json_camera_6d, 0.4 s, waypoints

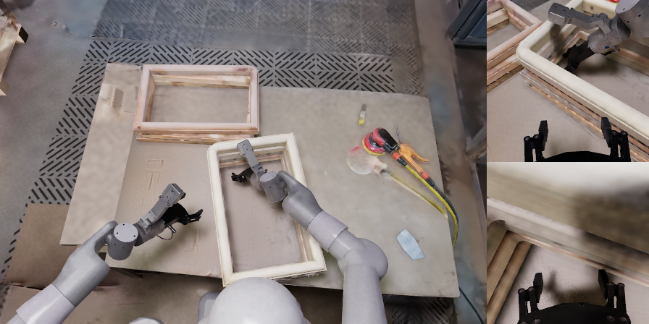R 0 31 1364, -37 -19 91, 84 -49 24, 71. L -164 131 1107, 55 -28 79, 73 63 -28, 70. Camera 1314, 0 -41 -91
{"right": {"position": [0.000, 0.031, 1.364], "rotation": [-0.401, -0.850, -0.342, 0.839, -0.491, 0.236], "gripper": 0.071}, "left": {"position": [-0.164, 0.131, 1.107], "rotation": [0.416, -0.726, -0.548, 0.726, 0.628, -0.280], "gripper": 0.070}}

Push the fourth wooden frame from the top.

{"right": {"position": [-0.001, 0.020, 1.362], "rotation": [-0.399, -0.845, -0.355, 0.840, -0.492, 0.228], "gripper": 0.071}, "left": {"position": [-0.164, 0.131, 1.107], "rotation": [0.416, -0.726, -0.548, 0.726, 0.628, -0.280], "gripper": 0.071}}
